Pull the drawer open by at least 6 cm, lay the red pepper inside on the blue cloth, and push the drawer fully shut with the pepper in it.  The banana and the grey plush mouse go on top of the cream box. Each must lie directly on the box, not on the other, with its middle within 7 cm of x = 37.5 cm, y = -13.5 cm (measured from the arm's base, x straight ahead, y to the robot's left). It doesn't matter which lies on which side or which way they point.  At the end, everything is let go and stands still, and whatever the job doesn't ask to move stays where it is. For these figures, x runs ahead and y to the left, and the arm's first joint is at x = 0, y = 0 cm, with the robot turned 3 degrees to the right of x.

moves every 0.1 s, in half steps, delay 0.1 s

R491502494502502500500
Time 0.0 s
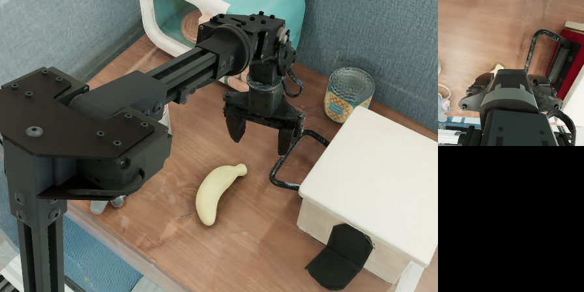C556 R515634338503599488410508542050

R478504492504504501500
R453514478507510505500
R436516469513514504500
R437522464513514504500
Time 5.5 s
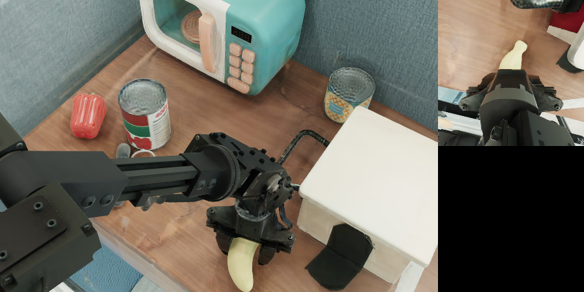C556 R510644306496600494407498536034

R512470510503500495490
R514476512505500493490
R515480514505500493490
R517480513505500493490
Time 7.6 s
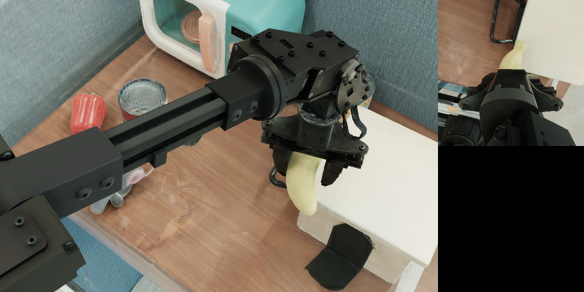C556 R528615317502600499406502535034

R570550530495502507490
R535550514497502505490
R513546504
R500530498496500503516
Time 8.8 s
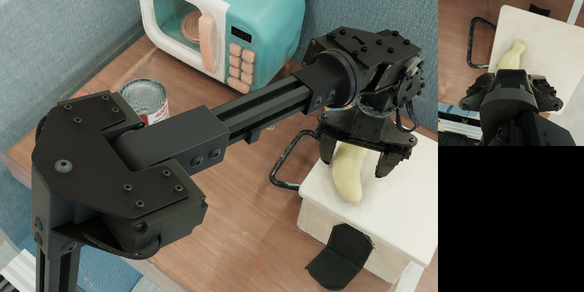C556 R540623323500600498407501536048

R500504498
R498504498
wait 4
R500484500
R502470500
R496454503500502498500
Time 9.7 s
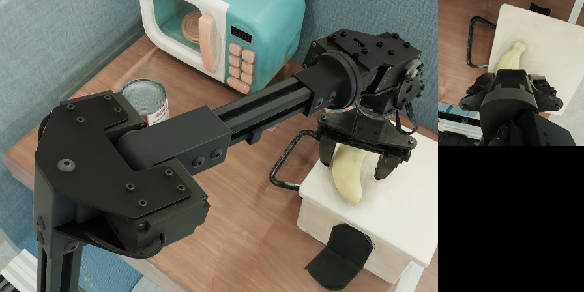C556 R539623323499600497407500536048

R493444505502504498500
R458438516503512495500
R420432520505520493500
R388464520503522495500
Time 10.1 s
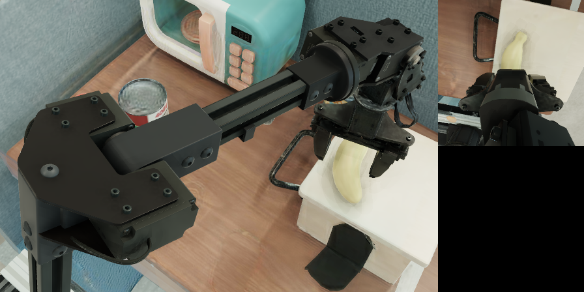C556 R536617322498600497411499545048

R360506523500518498500
R356530523500518498500
R360530525501518496500
R360532525502518498500
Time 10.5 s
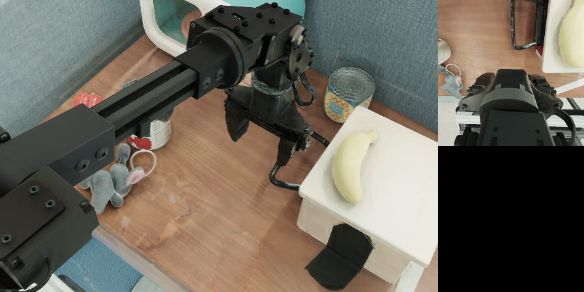C556 R510619326497600496422500562048

R360534523502516498500
R364546522502514498500
R369554519502514498500
R395564514500508500500
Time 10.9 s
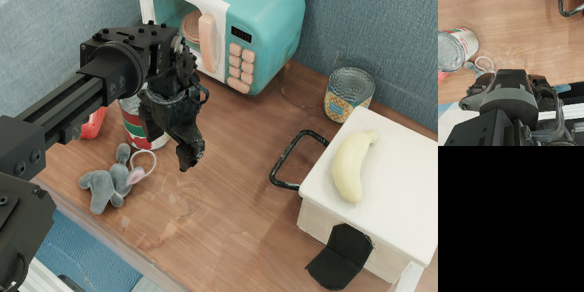C556 R485628330499600497436501577048

R422570510498502500500
R452558502
R469540499496498499500
R486516500
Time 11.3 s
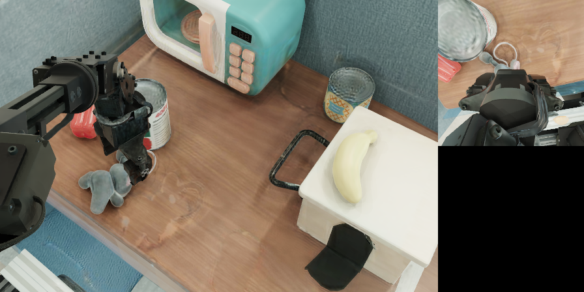C556 R472639332499600498439500579048

R492508499
R498502498
hold
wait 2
R498510498
